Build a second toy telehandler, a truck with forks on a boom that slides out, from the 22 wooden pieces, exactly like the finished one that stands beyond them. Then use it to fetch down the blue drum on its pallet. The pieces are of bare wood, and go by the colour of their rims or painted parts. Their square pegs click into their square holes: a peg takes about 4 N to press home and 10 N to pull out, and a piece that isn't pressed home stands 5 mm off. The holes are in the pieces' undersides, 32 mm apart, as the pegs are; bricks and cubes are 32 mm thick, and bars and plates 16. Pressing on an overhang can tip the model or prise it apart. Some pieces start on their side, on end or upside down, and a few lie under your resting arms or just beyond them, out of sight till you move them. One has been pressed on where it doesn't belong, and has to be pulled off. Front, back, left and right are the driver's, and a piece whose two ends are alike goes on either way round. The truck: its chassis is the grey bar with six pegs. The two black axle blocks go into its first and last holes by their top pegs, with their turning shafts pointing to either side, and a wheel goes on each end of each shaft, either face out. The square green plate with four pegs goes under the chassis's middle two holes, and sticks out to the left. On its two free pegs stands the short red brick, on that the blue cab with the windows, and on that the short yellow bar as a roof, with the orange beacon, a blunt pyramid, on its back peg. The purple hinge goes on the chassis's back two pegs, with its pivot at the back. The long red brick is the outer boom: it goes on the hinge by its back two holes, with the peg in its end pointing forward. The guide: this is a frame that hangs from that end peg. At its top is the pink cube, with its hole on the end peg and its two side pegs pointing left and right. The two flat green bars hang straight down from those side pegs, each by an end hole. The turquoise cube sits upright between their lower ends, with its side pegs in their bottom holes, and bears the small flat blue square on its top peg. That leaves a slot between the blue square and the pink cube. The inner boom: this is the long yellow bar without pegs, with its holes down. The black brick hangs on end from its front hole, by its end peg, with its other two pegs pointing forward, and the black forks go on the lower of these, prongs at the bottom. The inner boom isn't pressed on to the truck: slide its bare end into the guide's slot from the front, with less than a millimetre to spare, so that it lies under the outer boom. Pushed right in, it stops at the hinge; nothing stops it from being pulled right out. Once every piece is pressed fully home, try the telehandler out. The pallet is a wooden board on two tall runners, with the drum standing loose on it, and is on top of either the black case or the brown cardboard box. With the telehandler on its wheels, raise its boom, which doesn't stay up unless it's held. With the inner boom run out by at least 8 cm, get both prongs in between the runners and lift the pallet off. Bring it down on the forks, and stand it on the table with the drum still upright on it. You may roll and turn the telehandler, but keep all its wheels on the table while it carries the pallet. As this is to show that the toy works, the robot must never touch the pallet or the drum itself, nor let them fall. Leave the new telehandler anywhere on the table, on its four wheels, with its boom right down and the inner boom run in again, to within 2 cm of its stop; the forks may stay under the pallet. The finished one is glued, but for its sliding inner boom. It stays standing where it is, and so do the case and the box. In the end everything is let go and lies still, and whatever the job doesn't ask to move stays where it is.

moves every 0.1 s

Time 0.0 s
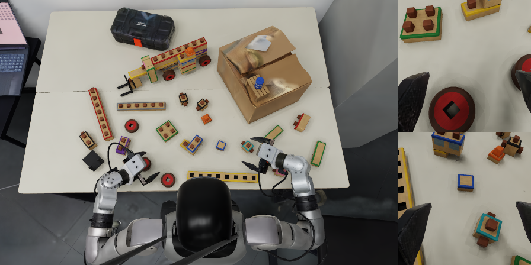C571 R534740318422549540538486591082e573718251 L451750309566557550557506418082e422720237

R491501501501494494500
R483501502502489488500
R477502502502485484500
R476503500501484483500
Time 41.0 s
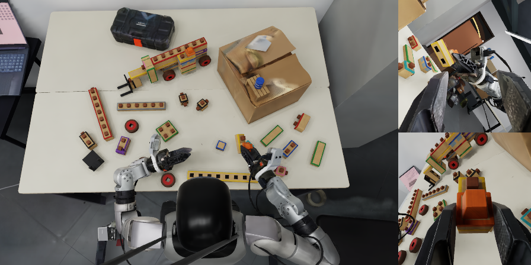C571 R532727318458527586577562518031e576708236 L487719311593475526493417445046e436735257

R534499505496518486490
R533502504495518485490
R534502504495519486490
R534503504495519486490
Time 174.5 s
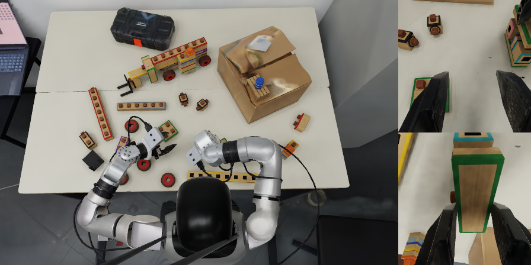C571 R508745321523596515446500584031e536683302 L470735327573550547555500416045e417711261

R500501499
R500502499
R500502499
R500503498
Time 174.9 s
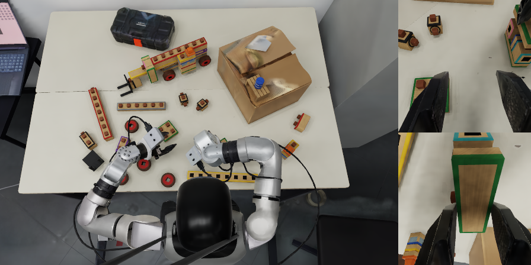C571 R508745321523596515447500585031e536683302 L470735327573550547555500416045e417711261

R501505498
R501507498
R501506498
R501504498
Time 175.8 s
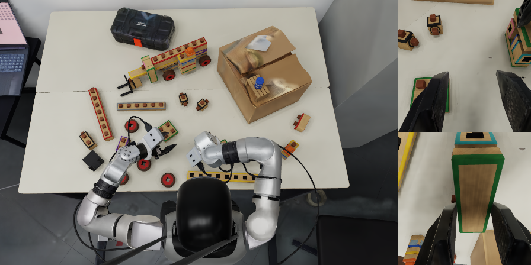C571 R508747320523596515447500585031e536684302 L470735327573550547555500416045e417711261

hold
hold
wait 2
R500505498
R501510496
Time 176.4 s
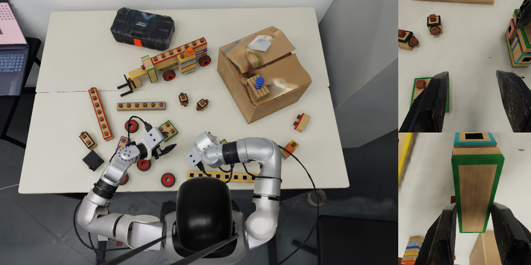C571 R508747320523596516447499584031e536685302 L470735327573550547555500416045e417711261

R501509495500500501490
R502510492497500500490
R503510490495500499490
R503508491496500499490
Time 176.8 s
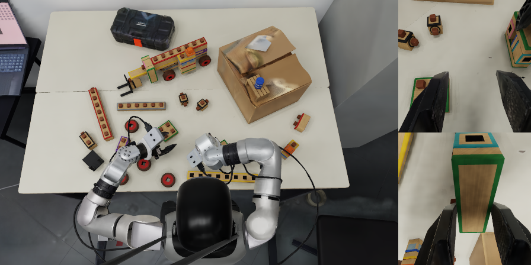C571 R508748320522596517447497584031e537686302 L470735327573550547555500416045e417711261

R503508491496500499490
R503508492496500499490
R503508492496500499490
R503508492496500499490
R501504496498500499490
R500500500500501500490
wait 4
R500501499499500500516
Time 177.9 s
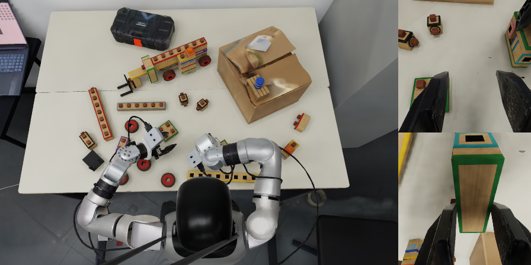C571 R508748320522596517447497584031e537686302 L470735327573550547555500416045e417711261

R500501499499500500516
R500501499499500500513
hold
hold
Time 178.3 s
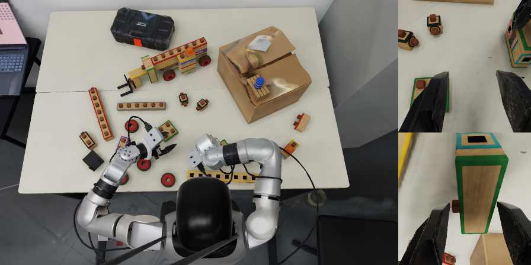C571 R508749320522596517447498584045e537686302 L470735327573550547555500416045e417711261

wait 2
R497489499 L491503508500493500500
R494478498 L483507516500486500500
R502470493501503505500 L477508521500480500500
R513468489500507509500 L476508520500479499500
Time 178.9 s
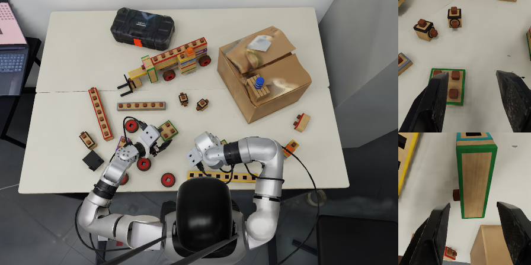C571 R509741319520597516449496586045e539682301 L464738332563550559567502426045e417713260

R525475486500510513500 L477506517500480499500
R528481485500509515500 L478505516500481499500
R521490488500506512500 L484503511500486499500
R521495490501505512500 L484504511499486499509
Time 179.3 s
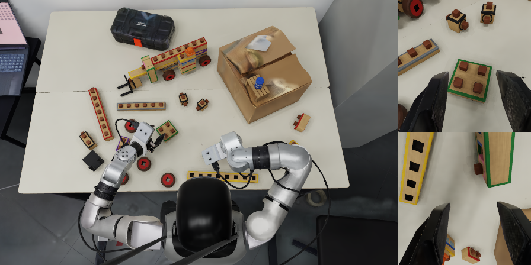C571 R520735315507599514463490592045e556680294 L457740337550550571581502442047e418715259

R526499491501507514500 L482505512500485499509
R524499493501507512500 L486505511500487499505
R521500493501504512500 L485504513500487499500
R524502494502505514500 L483506514499485499500
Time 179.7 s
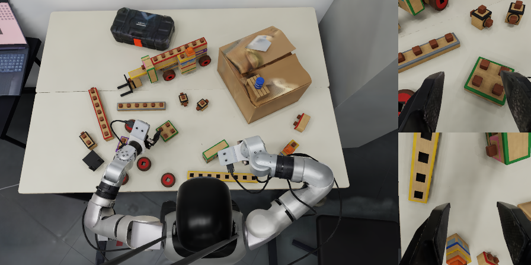C571 R529736313496599514473486595045e568681285 L452741340539550577589502454053e420717260

R525503494501506512500 L485504513500487499500
R520500494502505513500 L484506515500486499500
R524499494502506515500 L482507519500485500500
R524499495501507513500 L485506517500487500500
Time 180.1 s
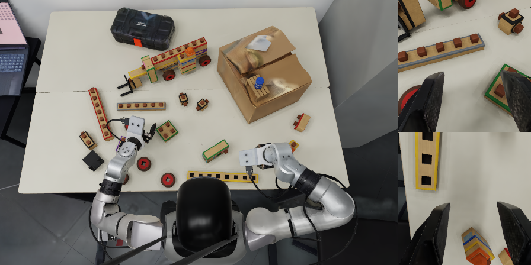C571 R543737310483597517489481598045e577679266 L445743346524549584596500473053e423721263

R507498498501501509500 L484510519500487500500
R498499499500499504500 L483512522500486500500
R499501498 L485511522500487501500
R501501498 L487509519500490501500
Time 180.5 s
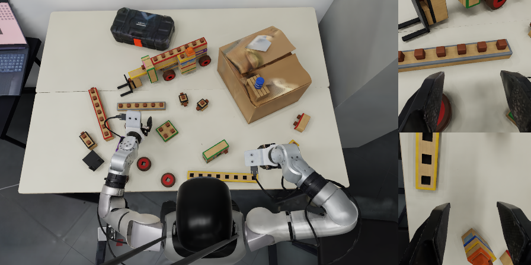C571 R543736310477596518490480597045e577677262 L440747353510550586599499489053e426723268

R501501498 L491508516500493501500
R500501498 L493507514501494501500
L495505512501495501500
L497503511501496501500
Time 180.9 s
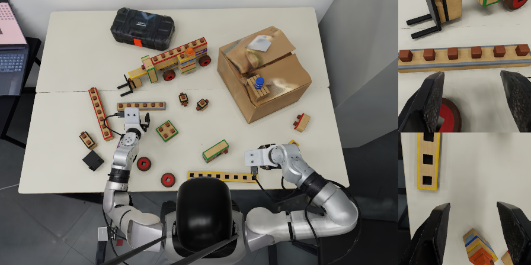C571 R544736310477596517490480598045e577677262 L436750357504550586600499496053e429724271

L498502510501497501500
L499502509501498501500
L500501509501498501500
L500501509501498501500
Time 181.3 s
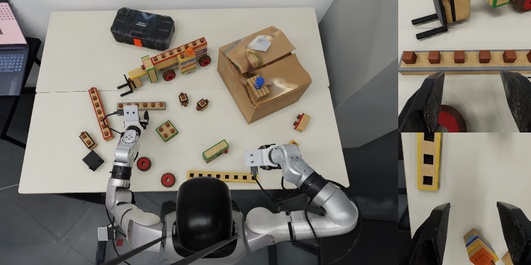C571 R544736310477596517490480598045e577677262 L435751360500550587600499501053e431724273

L501500507
L502499505
L505497503
L506496503
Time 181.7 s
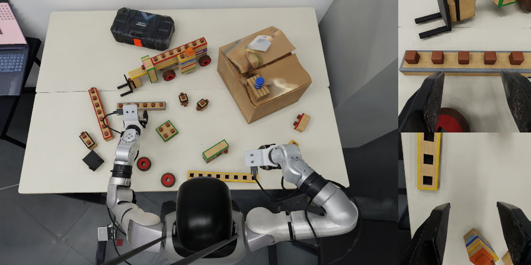C571 R544736310477596517490480598045e577677262 L433752361497550586600500503053e431724274

L506496503
L506496503
L505497502
L504497502
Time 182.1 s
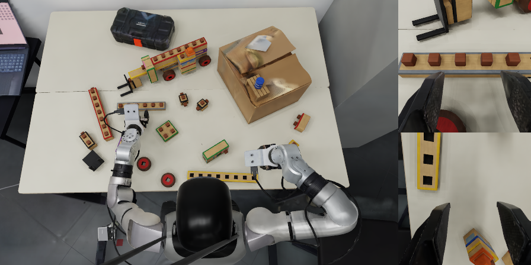C571 R544736310477596517490480598045e577677262 L434752361498550587600500502053e431724274

L502498501
hold
hold
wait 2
L500505507
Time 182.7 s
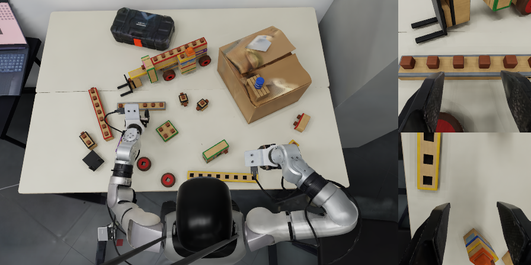C571 R544736310477596517490480598045e577677262 L435751362498549587600500502053e432724275

L500510513
L498513516
L496514514
L496512512
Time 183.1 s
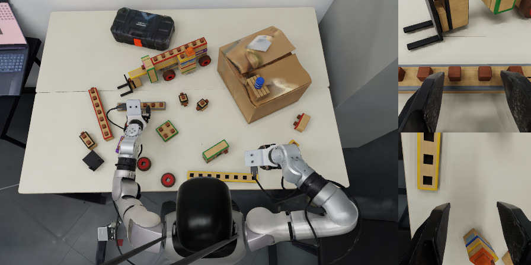C571 R544736310477596517490480598045e577677262 L435754367499549587600500502053e435723280

L497510510
L497508506
L498506504
L499504502
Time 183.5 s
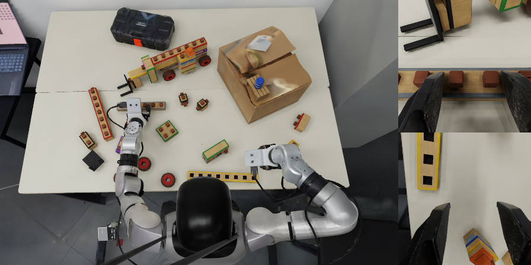C571 R544736310477596517490480598045e577677262 L435757370498549587600500502053e437722282

L500501502
L500501501499500500460
L501501501499500500460
L501501500499500500460
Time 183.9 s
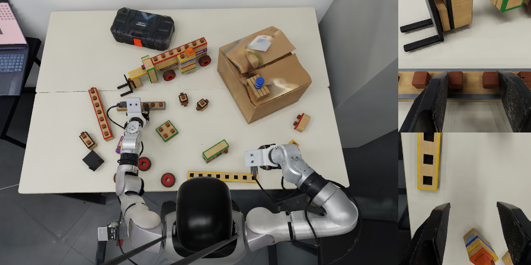C571 R544736310477596517490480598045e577677262 L434757370498549587600500502045e438721283

L501501500499500500460
L501501500499500500460
L501491497
L500481494
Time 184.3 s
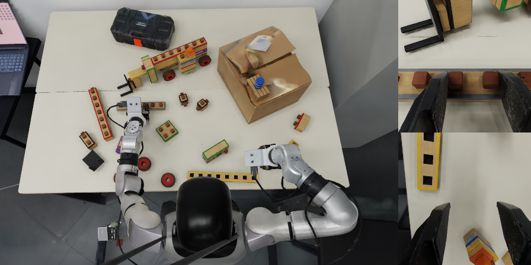C571 R544736310477596517490480598045e577677262 L434756369497550586600502502045e437721282

L508468486500507499490
L514460480501514499490
L521461476501520499490
L526465475501522498490
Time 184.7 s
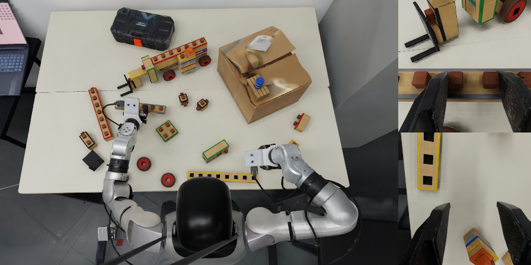C571 R544736310477596517490480598045e577677262 L437745364508551586599503489045e430719277

L525472476500522498490
L524477476500522498490
L522484477500522498490
L522490478500522498490
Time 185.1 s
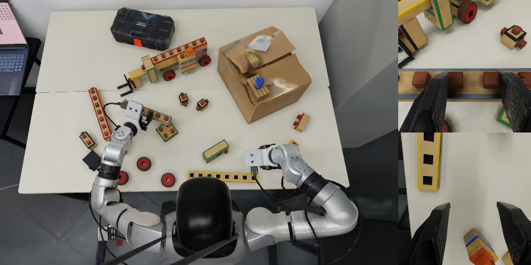C571 R544736310477596517490480598045e577677262 L446738354534552579592502460045e423715272

L521496479501522499490
L520500480501522499490
L518507480502521500490
L515509483502518500490
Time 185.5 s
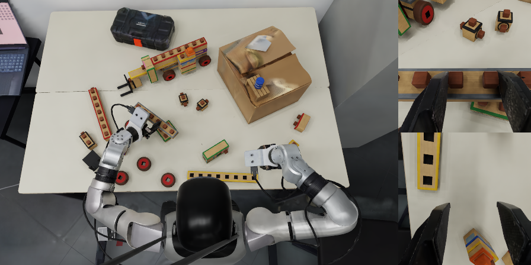C571 R544736310477596517490480598045e577677262 L455739347555551566577499436045e421713270

L509508488502513500490
L504507492501509500490
L501509494501507500490
L500509494501505500490
